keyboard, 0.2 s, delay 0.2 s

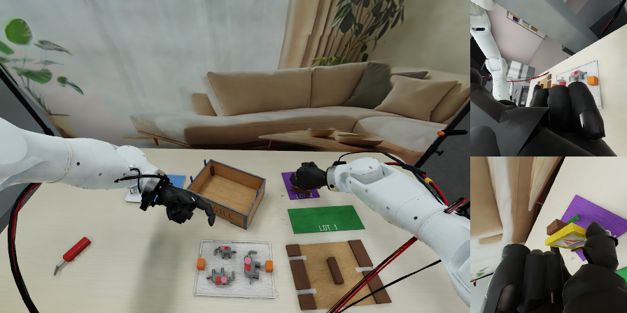R 258 613 531, 21 78 59, 95 -1 -32, 60, tips -24 -113 203, -19 -187 197, -20 -127 109, -5 -129 101, 11 -125 93. L -105 488 267, 63 -25 -74, 38 93 1, 83, tips -55 82 191, -49 179 194, -33 122 110, -15 126 104, -3 128 97. Camera 704, -1 70 72, 100 1 0

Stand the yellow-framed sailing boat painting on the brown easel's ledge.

R> w1 x15 L> z3
